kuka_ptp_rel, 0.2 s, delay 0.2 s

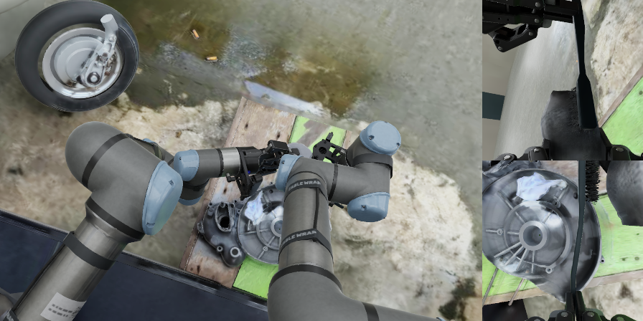R joints -74 -144 -85 -56 97 -72, 635 -218 361, -27 5 -96, 96 -4 -27, 6. L joints -97 -175 -83 50 49 90, 690 -92 337, 58 -73 -35, -45 7 -89, 45. Camera 373 -106 1445, 21 12 -97, 48 -88 0

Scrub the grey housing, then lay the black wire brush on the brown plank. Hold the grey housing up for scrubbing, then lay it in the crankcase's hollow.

R: PTP_REL {A1 0.34, A2 -0.13, A3 0.51, A4 -0.57, A5 -0.15, A6 2.55}
R: GRIP(0.3)
L: GRIP(4.4)
